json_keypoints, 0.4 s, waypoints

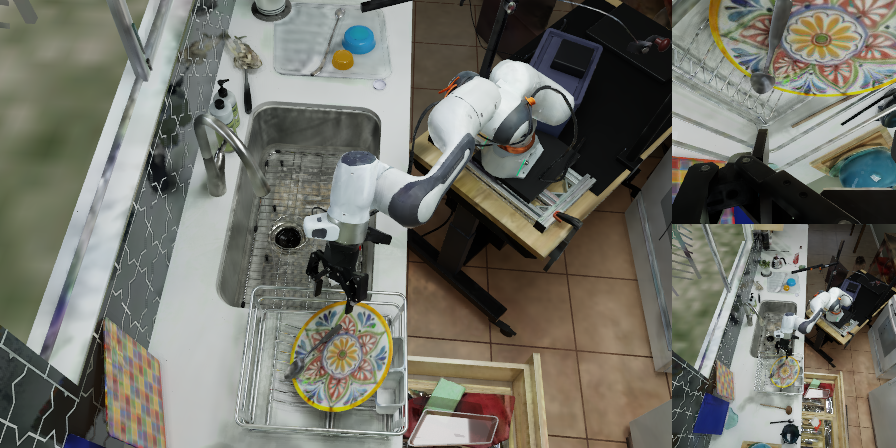R 878 116 236, 49 32 -81, -17 95 27, 89. Camera 1239 505 1464, -35 -37 -86, -74 68 1
{"arm": {"points": [819.4, 78.1, 333.3, 887.0, 64.6, 221.1, 869.0, 167.6, 250.3]}}

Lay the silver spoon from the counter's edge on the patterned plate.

{"arm": {"points": [820.5, 79.4, 329.6, 888.6, 66.3, 217.7, 870.4, 169.0, 247.0]}}
